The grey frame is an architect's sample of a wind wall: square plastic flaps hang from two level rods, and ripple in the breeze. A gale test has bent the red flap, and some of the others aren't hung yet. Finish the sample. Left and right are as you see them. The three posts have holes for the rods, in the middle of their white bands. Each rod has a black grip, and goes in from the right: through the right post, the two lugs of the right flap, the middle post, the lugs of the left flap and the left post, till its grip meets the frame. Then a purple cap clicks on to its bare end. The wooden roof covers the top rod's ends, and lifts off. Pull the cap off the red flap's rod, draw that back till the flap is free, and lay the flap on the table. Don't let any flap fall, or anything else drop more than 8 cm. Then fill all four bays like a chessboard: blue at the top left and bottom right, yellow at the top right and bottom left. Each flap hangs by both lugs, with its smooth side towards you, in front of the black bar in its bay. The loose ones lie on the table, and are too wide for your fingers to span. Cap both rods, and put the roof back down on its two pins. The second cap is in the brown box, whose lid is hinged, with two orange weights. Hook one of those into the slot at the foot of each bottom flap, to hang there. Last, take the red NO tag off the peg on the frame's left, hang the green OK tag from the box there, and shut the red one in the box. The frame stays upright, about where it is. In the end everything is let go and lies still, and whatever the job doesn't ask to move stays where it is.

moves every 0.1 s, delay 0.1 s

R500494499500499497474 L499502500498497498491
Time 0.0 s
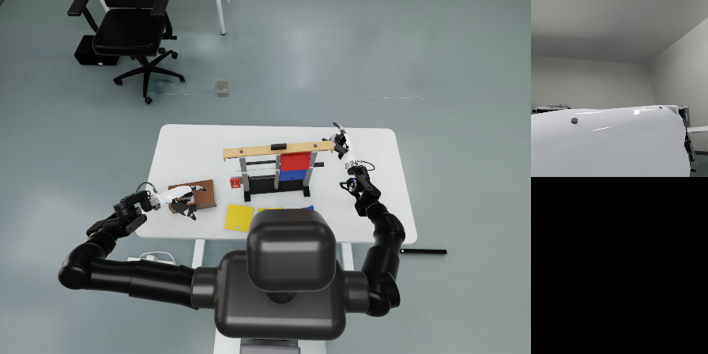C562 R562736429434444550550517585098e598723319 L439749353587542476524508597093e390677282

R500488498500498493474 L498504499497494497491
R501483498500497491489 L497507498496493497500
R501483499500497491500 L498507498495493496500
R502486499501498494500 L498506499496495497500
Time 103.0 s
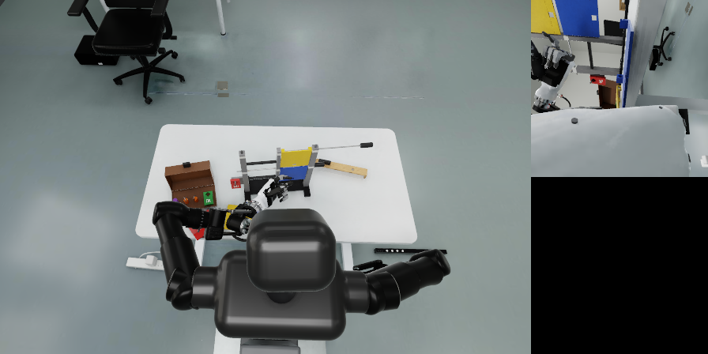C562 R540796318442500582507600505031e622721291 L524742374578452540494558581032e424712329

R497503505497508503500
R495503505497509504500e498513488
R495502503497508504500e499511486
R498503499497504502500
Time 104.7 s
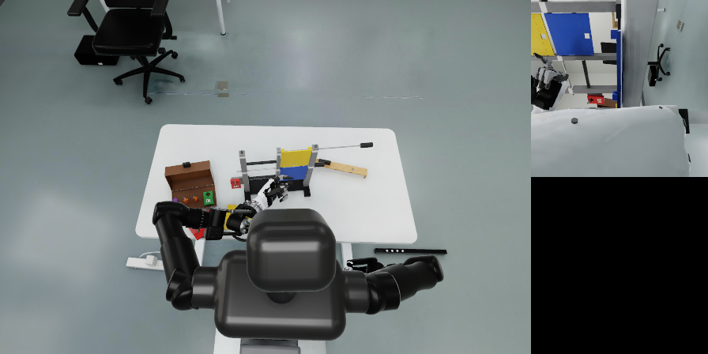C562 R536797327454501589502600500003e620726289 L524742374578452540494558581032e424712329

hold
R500497499
R500493498
R500481501
R500471504
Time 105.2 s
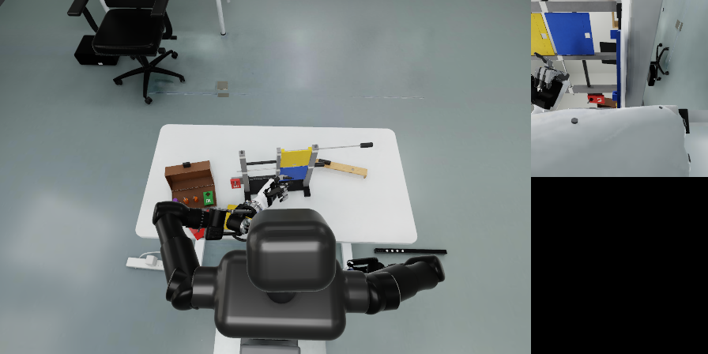C562 R536794326453503588502600498003e621724289 L524742374578452540494558581032e424712329

R500478505
R501492503e503497495
Re501501495
hold
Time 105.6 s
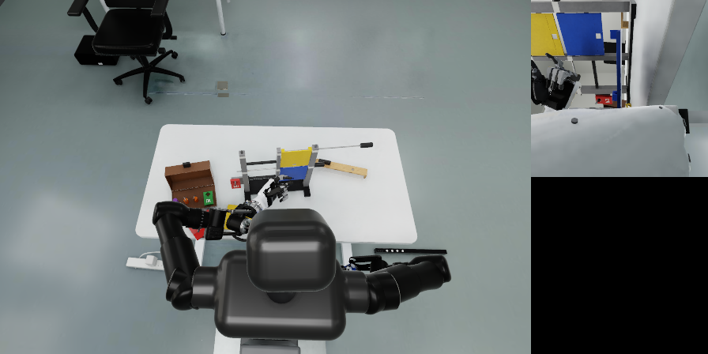C562 R536789327453502588502600499003e622721288 L524742374578452540494558581032e424712329

hold
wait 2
L499501500497499499500e499501499
L497505501490498497500e496503497
L494509501481497493500e491504494
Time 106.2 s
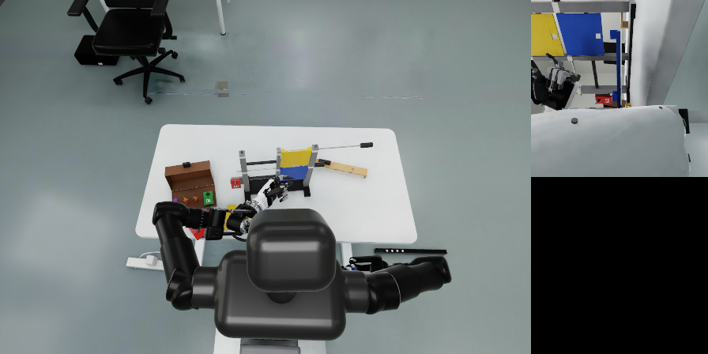C562 R536789327453502588502600499003e622722288 L523742374576453545494563577032e423713328

L492511499474496490500e487505491
L492510494469497487500e484506489
L494505487466499483500e482506487
L497496483465501480500e481506485
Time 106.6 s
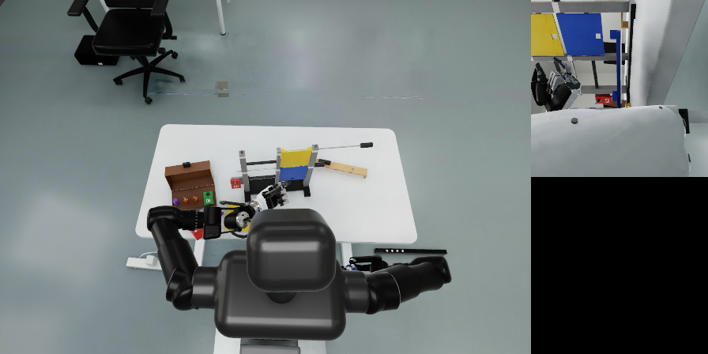C562 R536789327453502588502600499003e622722288 L521745373567462563504587548032e419714325

L499485480467502478500e481505484
L500477478471503477500e482504485
L500471479475504478500e484503485
L499470483481504481500e487502487
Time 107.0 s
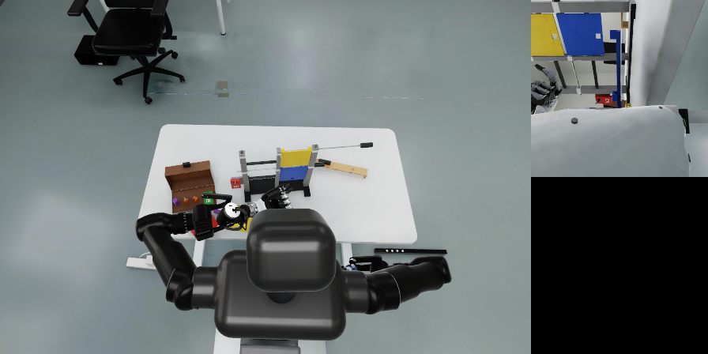C562 R536789327453502588502600499003e622722288 L522735363559473576540591501032e412716319

L498475487487503485500e490502490
L498484492492502491500e494501493
L498494497497501497500e497500497
hold
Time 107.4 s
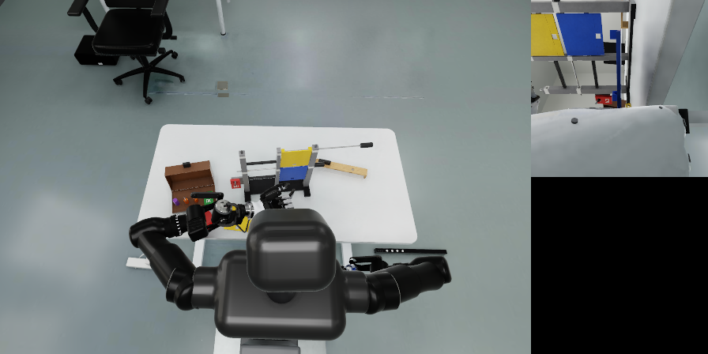C562 R536789327453502588502600499003e622722288 L522728360558475578553584488032e409717316

hold
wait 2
L500502497497501499500e499501498
L498506490489502496500e496504494
L495511481480503492500e492508487
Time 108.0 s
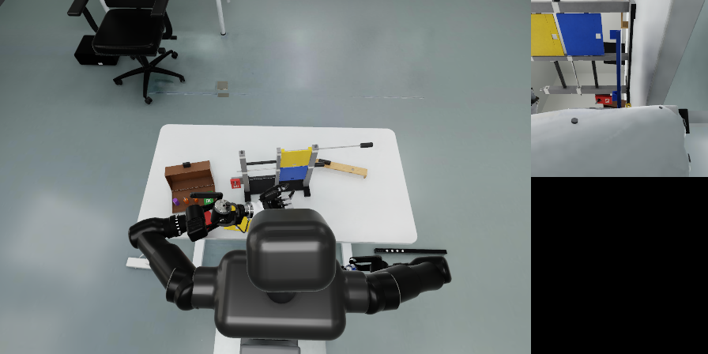C562 R536789327453502588502600499003e622722288 L522728359558477578554583484032e408717314

L492513473472504488500e489511480
L490509469466505484500e486512475
L486501469463504480500e485511471
L482493473462502477500e485510467
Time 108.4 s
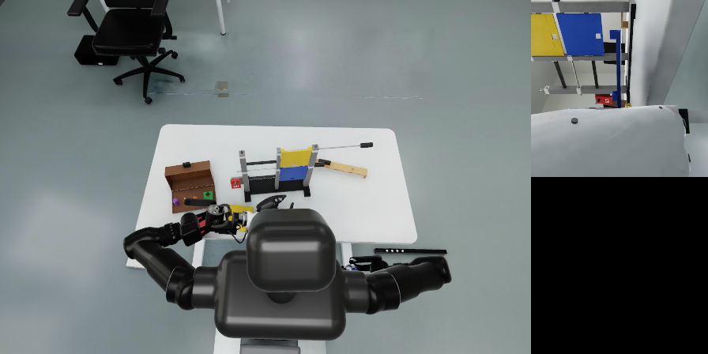C562 R536789327453502588502600499003e622722288 L519730345562500578568549446032e403722305

L478486481463500475500e485508466
L475483489465498475500e487505467
L473483498469496476500e489502470
L473485503475495479500e491500474
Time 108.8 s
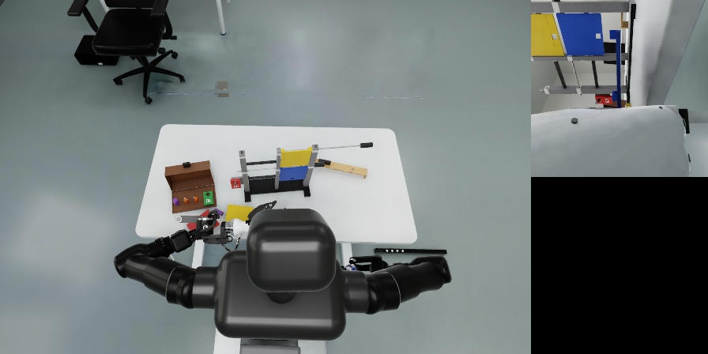C562 R536789327453502588502600499003e622722288 L509720340564514576577490437032e398724294

L477490506482495484500e493499480
L486496504489496491500e496499488
L494499502495498497500e498499495
L498499501
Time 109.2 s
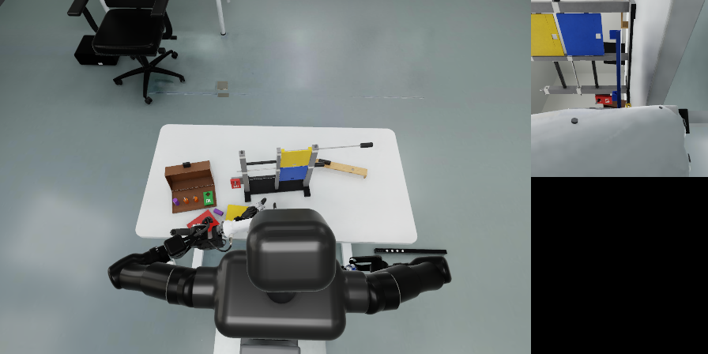C562 R536789327453502588502600499003e622722288 L503718342563517576577468444032e396724288

hold
hold
hold
R498498503502499500500e500500502
R495492509507496500500e499498507
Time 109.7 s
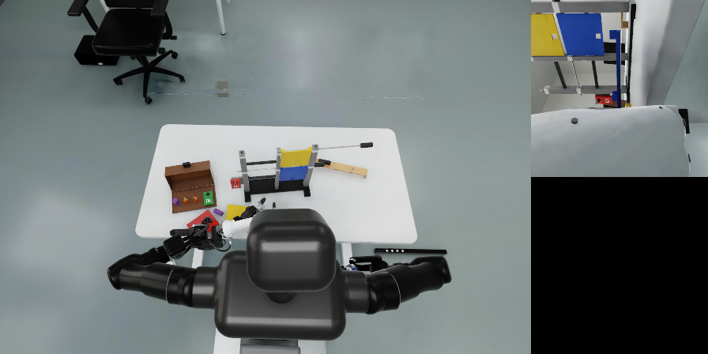C562 R536789327453501588502600499003e622721288 L503717342563517576577468444032e396724287

R489484516513491500500e497496514
R484476522519487500500e496493521
R479470525524482500500e494489527
R476465523527478500500e492485531
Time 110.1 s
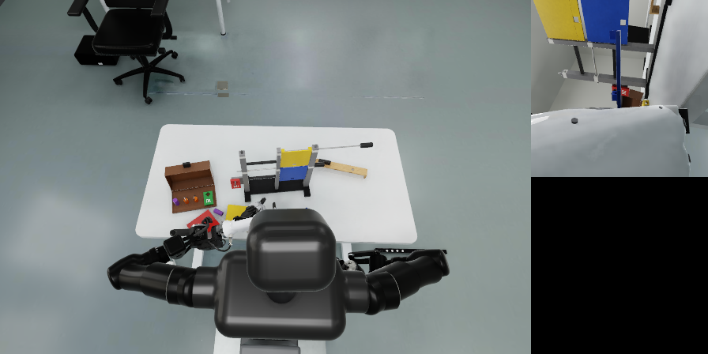C562 R530780334438480576499597525003e621718295 L503717342563517576577468444032e396724287

R475463518529475498500e490480533
R475465511530472496500e489476533
R478469504530470495500e488472532
R484475499528469493500e487469529
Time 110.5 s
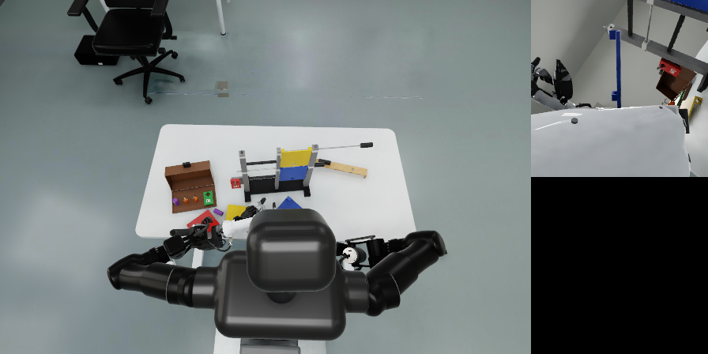C562 R520766337415459533485579560003e617710307 L503717342563517576577468444032e396724287

R490482495526470491500e487467524
R497488495524472489500e487468520
R503494495520475489500e488470516
R506497498516480489500e490474511
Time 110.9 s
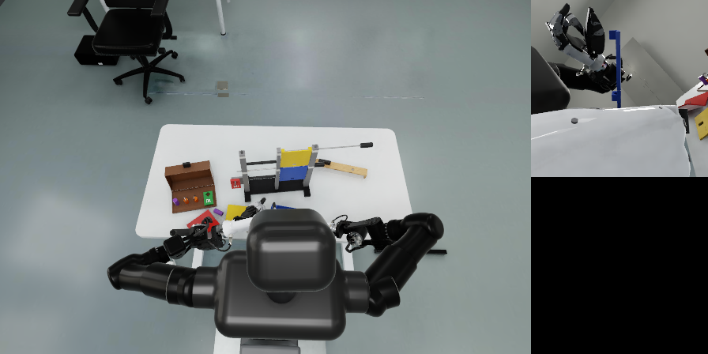C562 R519762333407466488468561572003e613699315 L503717342563517576577468444032e396724287

R507500499511485491500e492480508
R505499501507491495500e494488505
R502500501503497498500e497495502
hold
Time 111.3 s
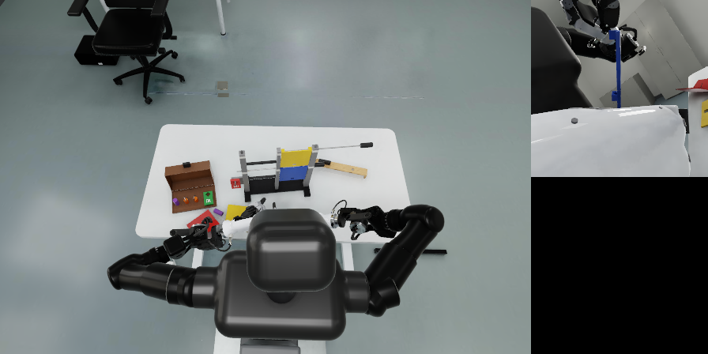C562 R521762332408479467461555574003e610692317 L503717342563517576577468444032e396724287

hold
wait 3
R498498500501498499500e498498502
R494494499505493498500e495493504
R489490498510486497500e489488508
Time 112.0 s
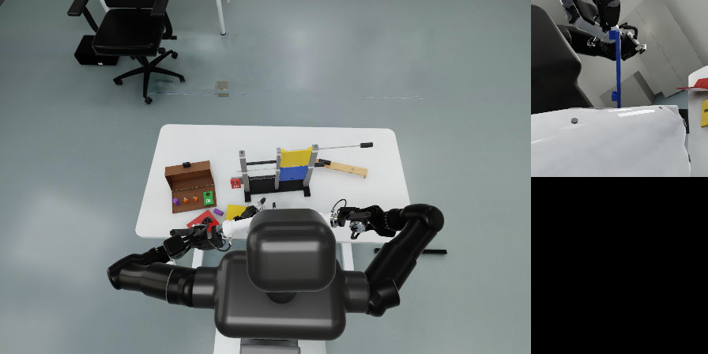C562 R520761332409481462458553574003e608690319 L503717342563517576577468444032e396724287

R486486498514481494500e484481511
R486484498519476491500e479474511
R488483500523472488500e475467510
R492484505526470484500e470462508
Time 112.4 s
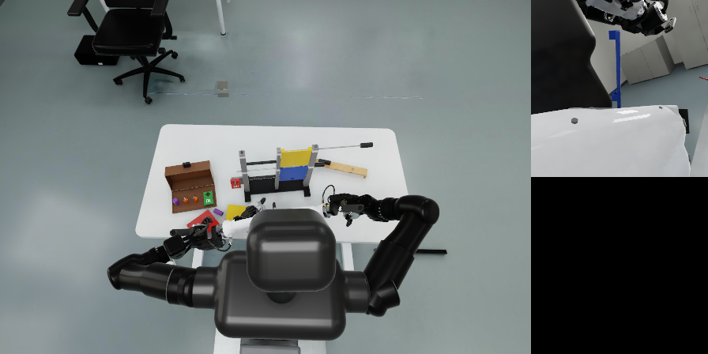C562 R516757330423500437443543570003e602683321 L503717342563517576577468444032e396724287

R497484511530469481500e467458503
R501483520533470479500e465455498
R505480529535472476500e463454492
R507474536536475475500e463455485
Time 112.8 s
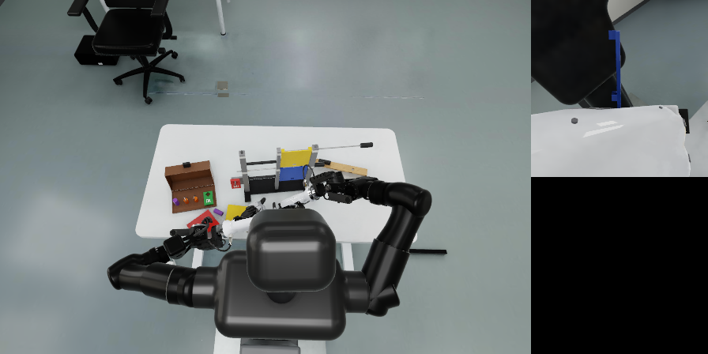C562 R518751337468555423424534556003e587665321 L503717342563517576577468444032e396724287

R506466542536478475500e464458480
R505459544536482476500e465462476
R503454542535485478500e469467473
R501452537531488480500e473473474
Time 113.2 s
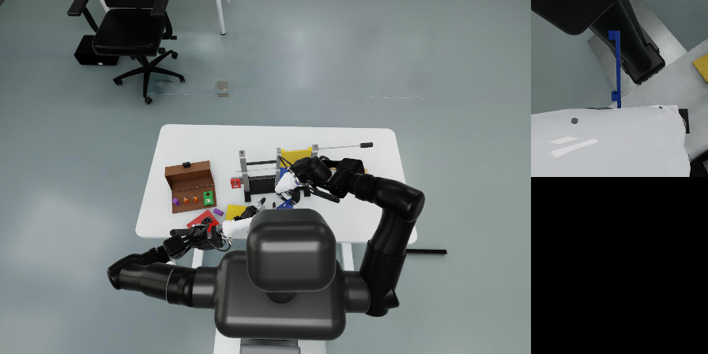C562 R521739352507588453421534552003e576651314 L503717342563517576577468444032e396724287

R499455530526491484500e477480477
R498464522520494489500e483486481
R498477512512496493500e490492489
R499490505505499497500e495497496
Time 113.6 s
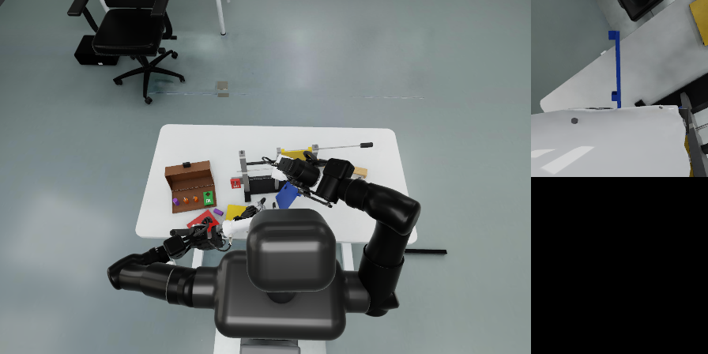C562 R521724363529595485422532553003e568643306 L503717342563517576577468444032e396724287

R499497502
hold
R500499502
hold
